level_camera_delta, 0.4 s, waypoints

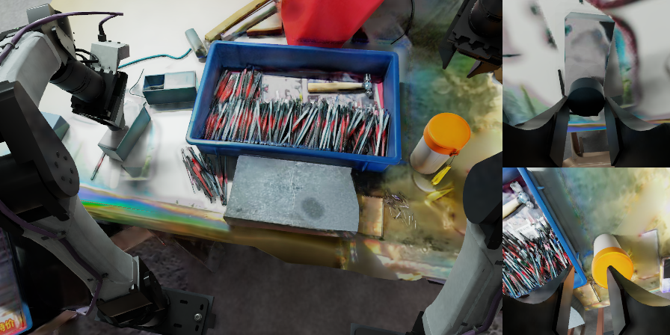R 309 477 408, 22 91 34, 83 0 -55, 35. L -344 607 418, 10 96 28, 95 -1 -30, 38. Camera 693, -7 90 44, 100 8 0

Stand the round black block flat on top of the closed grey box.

R500500500500500500501 L500497509504503499462
